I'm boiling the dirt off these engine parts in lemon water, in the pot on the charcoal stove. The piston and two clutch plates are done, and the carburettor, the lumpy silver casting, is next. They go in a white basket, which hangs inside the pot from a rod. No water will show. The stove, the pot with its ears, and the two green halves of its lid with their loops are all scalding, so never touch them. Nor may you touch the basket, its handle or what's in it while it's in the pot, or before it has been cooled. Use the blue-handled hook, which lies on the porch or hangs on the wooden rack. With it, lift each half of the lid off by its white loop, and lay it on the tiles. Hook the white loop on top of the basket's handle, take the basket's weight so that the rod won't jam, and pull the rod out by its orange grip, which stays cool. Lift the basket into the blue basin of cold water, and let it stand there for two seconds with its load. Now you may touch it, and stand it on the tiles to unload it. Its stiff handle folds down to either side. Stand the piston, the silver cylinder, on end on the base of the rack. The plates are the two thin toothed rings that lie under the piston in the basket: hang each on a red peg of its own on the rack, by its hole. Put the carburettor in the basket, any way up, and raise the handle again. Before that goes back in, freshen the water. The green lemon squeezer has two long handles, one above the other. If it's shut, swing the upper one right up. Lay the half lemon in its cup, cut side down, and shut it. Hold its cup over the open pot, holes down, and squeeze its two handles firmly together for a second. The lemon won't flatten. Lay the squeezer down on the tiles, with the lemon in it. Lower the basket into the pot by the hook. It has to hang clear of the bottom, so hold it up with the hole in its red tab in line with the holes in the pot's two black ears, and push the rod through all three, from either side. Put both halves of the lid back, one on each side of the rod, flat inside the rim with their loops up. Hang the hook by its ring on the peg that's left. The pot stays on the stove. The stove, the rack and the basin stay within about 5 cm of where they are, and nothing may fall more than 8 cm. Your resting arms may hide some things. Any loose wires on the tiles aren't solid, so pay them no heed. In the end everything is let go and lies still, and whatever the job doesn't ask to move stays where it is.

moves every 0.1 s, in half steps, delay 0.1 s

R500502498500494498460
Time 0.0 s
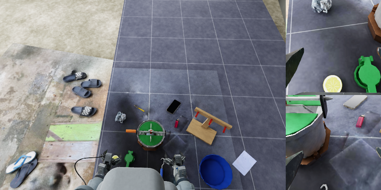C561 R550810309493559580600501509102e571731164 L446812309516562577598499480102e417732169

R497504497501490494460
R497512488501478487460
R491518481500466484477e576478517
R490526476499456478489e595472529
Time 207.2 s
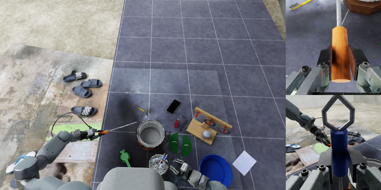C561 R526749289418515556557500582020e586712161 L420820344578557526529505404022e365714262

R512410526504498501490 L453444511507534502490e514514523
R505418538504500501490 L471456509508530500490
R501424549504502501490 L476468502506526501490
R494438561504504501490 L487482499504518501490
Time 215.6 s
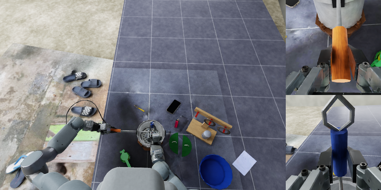C561 R513768346489519597599500512020e579756200 L448808344582558502497508400022e370718269

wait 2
L510498500
L518498500
R500500502 L539498499
L555500499
L567500496500502502490
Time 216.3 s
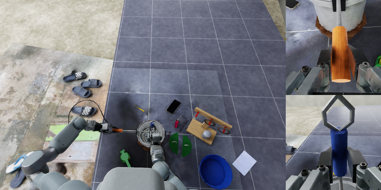C561 R513768346489519598599500512020e579756200 L454808344582558502497508400022e370719270

L569498496
L567498496
L567498496
L563498495
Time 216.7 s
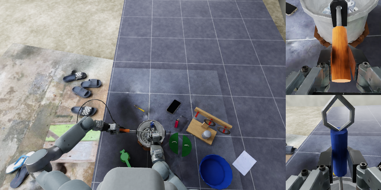C561 R513768346489519598599500512020e579757200 L467808344581558502496508400022e373721272

L559498496
L540500497e513520503
L528500497e510518500
L510500500
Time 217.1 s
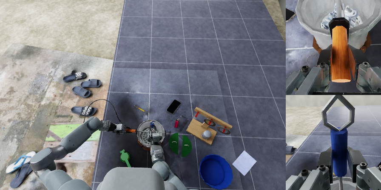C561 R513768346489519597599500512020e579757200 L477808343581558501496508400022e375724274

hold
hold
hold
hold
L500500500500500500527
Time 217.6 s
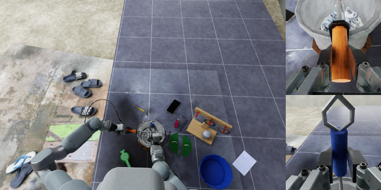C561 R513768346489519597599500512020e579757200 L478808343581558501496508400022e376725273

L500500500500500500527
L500500500500500500524
L498502500500500500508
hold
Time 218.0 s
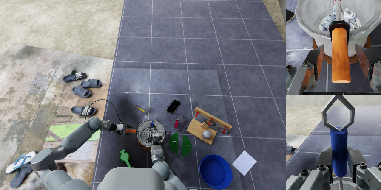C561 R513768346489519597599500512020e579757200 L478808343581558501496508400047e376725273

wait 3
R500504500 L490494500
R500510500 L484486500
R500522500 L463468501
R500532500498502499490 L451452501
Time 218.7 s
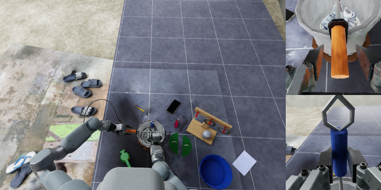C561 R513768346489518598599500512020e579757200 L476806343581558501496507400048e374723272

R500536498 L443446503
R499536496 L445446503
R497532495 L461460501
R497526495 L474472504
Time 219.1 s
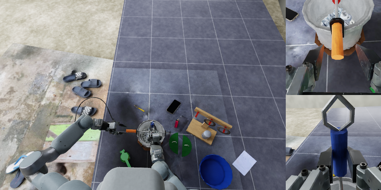C561 R514770347490518598599500510020e578757201 L465797343581558501496508400048e369717269

R496520493 L492486500
R496520493 L497492503
R496520493 L500496502
R498522492 L500496502
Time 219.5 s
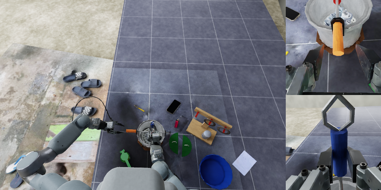C561 R513771347490518598599500510020e578757201 L463795343581558501496508400048e368715267

R499522494 L500496502
R499518494 L500496502
R499516494
R499516494
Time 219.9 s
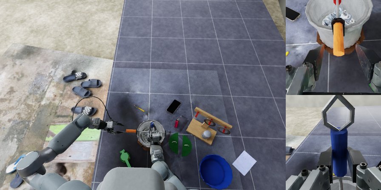C561 R513771347490518598599500510020e578757201 L463795343581558501496508400048e368715268

R499516494
R499516494
R499512496
R500508498
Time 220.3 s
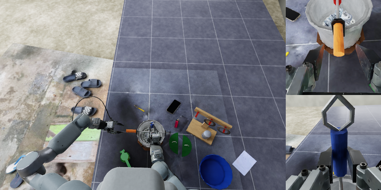C561 R513772347490519598599500511020e578757200 L463795343581558501496508400048e368715268

R500504498
R500504498
R500504498
hold
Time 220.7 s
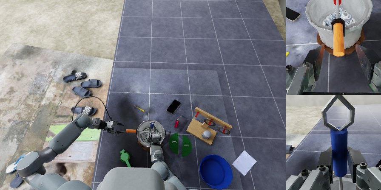C561 R513773347490519598599500511020e579756200 L463795343581558501496508400048e368715268

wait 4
R502502493500494500490
R505502485500490500490
R511496469502486500490
R514492457502480500490
R514496464502482500490
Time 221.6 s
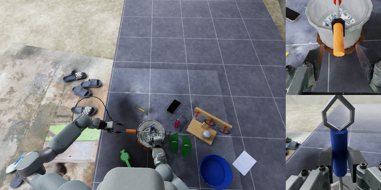C561 R513774341481520596598499520020e586752198 L463795343581558501496508400048e368715268

R511492477502488500490
R504494489
R504492499
R501492504
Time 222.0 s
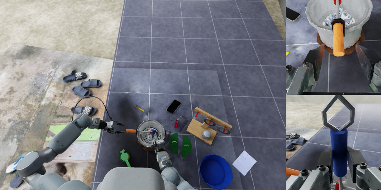C561 R515775337474520594596499527020e594746196 L463795343581558501496508400048e368715268

R501494504
R500494502
R500494502
R500494502
R500494502
R500494502
R500494502
R500496502
hold
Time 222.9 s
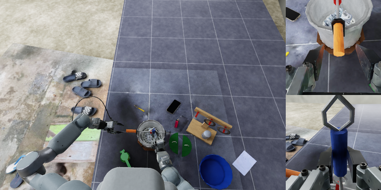C561 R515774337474520595596499527020e594746196 L463795343581558501496508400048e368715268

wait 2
R504492501
R508486500
R520470497
R528460495
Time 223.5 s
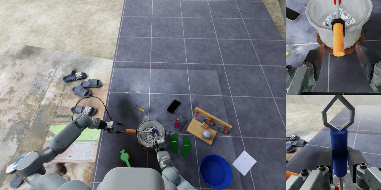C561 R516772337474519595596499527020e595744196 L463795343581558501496508400048e368715268

R544456494500502500490
R555464489498504500490
R570498483498510500490
R581526478498512500490e515454459
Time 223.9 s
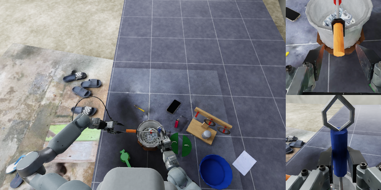C561 R526765336476519595597500524020e601738193 L463795343581558501496508400048e368715268

R590572474494516499490
R599592474491518498490
R599606476489518498490
R600604478491518498490
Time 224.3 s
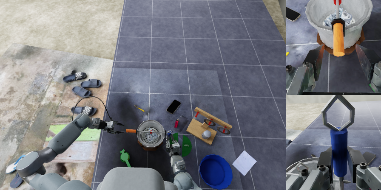C561 R543776331486522597599501514020e602731186 L463795343581558501496508400048e368715268

R599606483493520498490e476506479
R597608483491520498490e469518483
R597610485491520498490
R598606489493520498490
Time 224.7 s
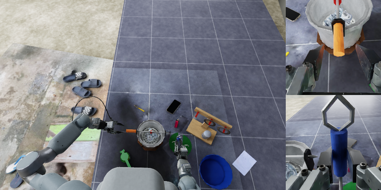C561 R562796328499526596600501501020e598732183 L463795343581558501496508400048e368715268

R597606491493520498490
R597604491491520498490
R586594492494518499490
R577580494496516499490
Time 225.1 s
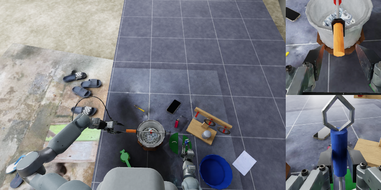C561 R580816326512530594599501487020e594737184 L463795343581558501496508400048e368715268

R552558496496510499490
R534538498496506499490
R516516500e486510501
R508506500e487508497
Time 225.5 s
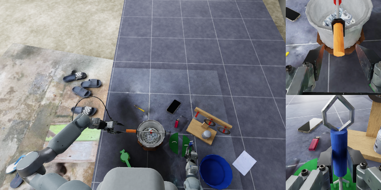C561 R589825326518533593598500481020e592741186 L463795343581558501496508400048e368715268

R504502499
R501504498
R500504498
R501504498
R501504498
R501504498
R501504498
R501504498
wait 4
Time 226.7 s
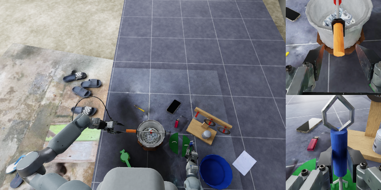C561 R590826326518533593598500481020e591742186 L463795343581558501496508400048e368715268

R500508500
R500514500
R499526504502498500490
R496534511
R501532522500496500490
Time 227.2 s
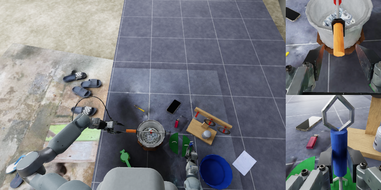C561 R590830326518533593598500481020e590743188 L463795343581558501496508400048e368715268

R504520534
R508502541
R506494542
R501480531
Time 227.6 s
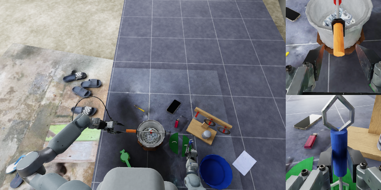C561 R591833332517533593598500482020e589747192 L463795343581558501496508400048e368715268

R501468520
R500456510
R501452506e506486482
R499444504e505482478
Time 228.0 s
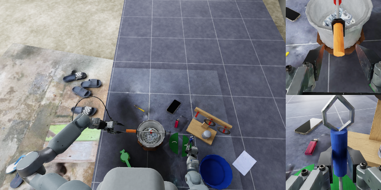C561 R592828335516533593598499483020e591746192 L463795343581558501496508400048e368715268

R497432505
R497424505
R498422507
R498440507
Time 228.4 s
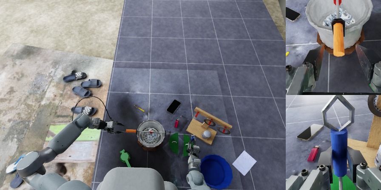C561 R592817334517534593598499483020e593741188 L463795343581558501496508400048e368715268

R497456505
R499478502
R499488502
R499494502
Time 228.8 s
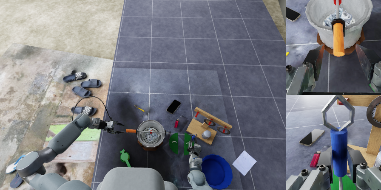C561 R592810335516533593599500483020e595738186 L463795343581558501496508400048e368715268

R500494502
R500496502
R500496502
hold
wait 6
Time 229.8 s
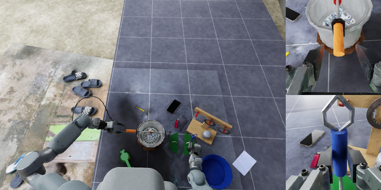C561 R591809335516533593599500483020e596738186 L463795343581558501496508400048e368715268

R495494505502496500490
R490488511502494500490
R477472522502486501490
R464460531502478501490
R453440546504468501490
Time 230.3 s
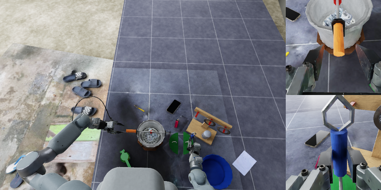C561 R588807337509532594600500490020e599736188 L463795343581558501496508400048e368715268

R443432555502462501490
R439424562504460501490
R435422565507458502490
R435430565505456503490
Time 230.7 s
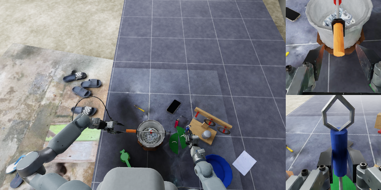C561 R576794348483531594598502517020e609731196 L463795343581558501496508400048e368715268

R437436564504458501490
R439444562504458501490e525508578
R436450561504458501490
R441458563504458501490
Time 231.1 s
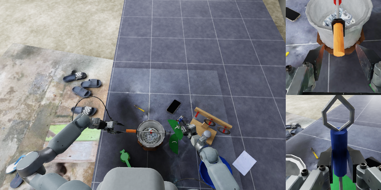C561 R561781359454527584588503547020e616731211 L463795343581558501496508400048e368715268

R439462564502458501490
R443470561502458501490
R440472558505458503490
R437480548503460503490
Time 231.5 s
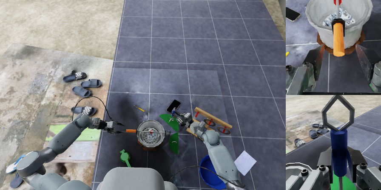C561 R547773370429525566569502573020e616735232 L463795343581558501496508400048e368715268

R436480540502460501490
R431480521502458501490
R428480509503458503490
R423486488503458503490
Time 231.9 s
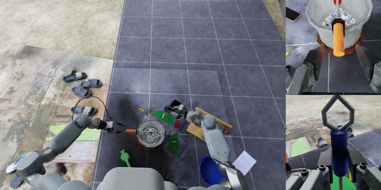C561 R533769374412522542543502590020e610739253 L463795343581558501496508400048e368715268

R419486472503458503490
R424494459502462501490
R429500453502466501490
R444514454502474501490
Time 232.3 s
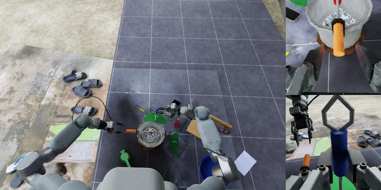C561 R517767367403520516516500599020e603739267 L463795343581558501496508400048e368715268

R455524457502480501490
R476530467500488500490
R486530477e509490502
R494526485e515486503
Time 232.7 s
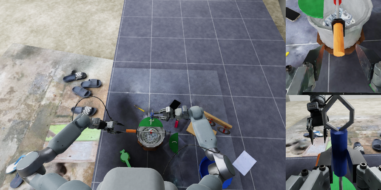C561 R510770359402519504504499600020e600741269 L463795343581558501496508400048e368715268

R500522490
R500506498
hold
hold
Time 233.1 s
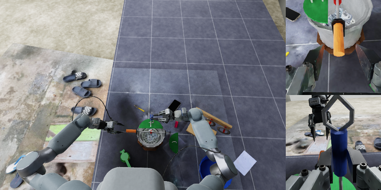C561 R509774357402519504504499600020e602739269 L463795343581558501496508400048e368715268

hold
R500502498
R501506496
R504512489499502502490
R504520483
R504526483498502500490e516492488
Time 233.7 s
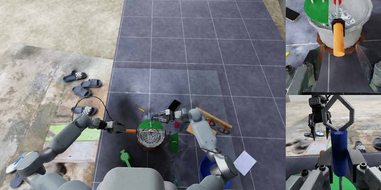C561 R510775356402519505505499600020e602739268 L463795343581558501496508400048e368715268

R502524489e515490494
R500528492
R497528497
R498528500
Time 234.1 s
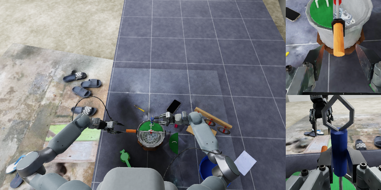C561 R510780354402519505506500600020e604739267 L463795343581558501496508400048e368715268

R498528499
R500524498e501496504
R499518496e505492505
R506512499
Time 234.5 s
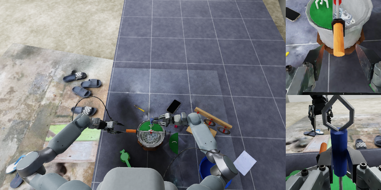C561 R510784354402518505505500600020e602739268 L463795343581558501496508400048e368715268

R512506499
R524502498
R533502498
R539504499
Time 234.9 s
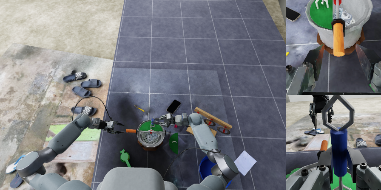C561 R513785354402518505505500600020e604738268 L463795343581558501496508400048e368715268

R539502501e518480500
R529502501e519478502
R520506497
R505506497
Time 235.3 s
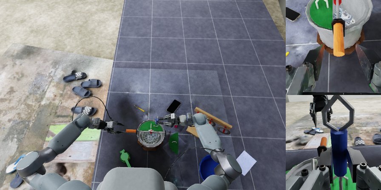C561 R519785354402518506506500600020e606735268 L463795343581558501496508400048e368715268

R504502499
R500502498
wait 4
R501494498
R502484500
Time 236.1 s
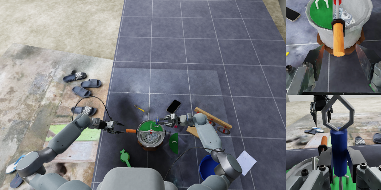C561 R520785354402518505505500600020e607735268 L463795343581558501496508400048e368715268

R506462501502504500490
R508444500502508501490
R521442495509520504490
R529452491514528507490
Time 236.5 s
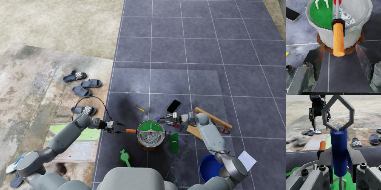C561 R522777355402518512511498599020e612731263 L463795343581558501496508400048e368715268

R543474481517540510490
R548486484521548511490
R552508475519552510490
R552512477517554510490
